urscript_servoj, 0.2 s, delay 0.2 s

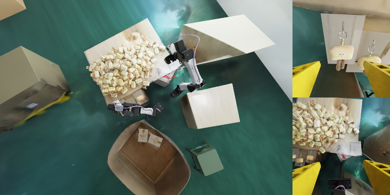R joints -12 77 97 -82 -7 -10, 279 -221 444, 47 1 -88, -1 -100 -2, 94. L joints 44 123 68 -35 0 48, 252 424 74, -1 -1 -100, -6 -100 1, 94. Camera 56 230 1439, 8 -7 -99, -64 -77 0
servoj([-0.2148, 1.3497, 1.6931, -1.4390, -0.1169, -0.1771]) # right
rq_move(0) # right
servoj([0.7695, 2.1546, 1.1879, -0.6160, -0.0026, 0.8308]) # left
rq_move(0) # left

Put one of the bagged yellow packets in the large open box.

servoj([0.7749, 2.1795, 1.1729, -0.5816, -0.0024, 0.8193]) # left
